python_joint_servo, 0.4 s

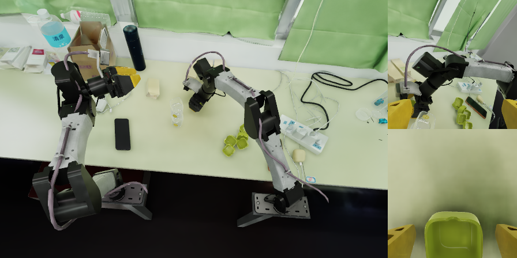R joints 35 144 125 -55 -8 -26, 437 29 20, 15 28 -95, 88 -47 0, 71. L joints 18 63 45 18 78 -32, 297 233 334, 49 -87 0, -74 -42 52, 78. Camera -161 25 852, 48 1 -88, 7 -100 2
right.servo_j([0.614, 2.510, 2.189, -0.961, -0.141, -0.446])
right.gripper.move(0.071)
left.servo_j([0.307, 1.094, 0.794, 0.317, 1.365, -0.564])
left.gripper.move(0.078)

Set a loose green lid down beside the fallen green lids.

right.gripper.move(0.036)
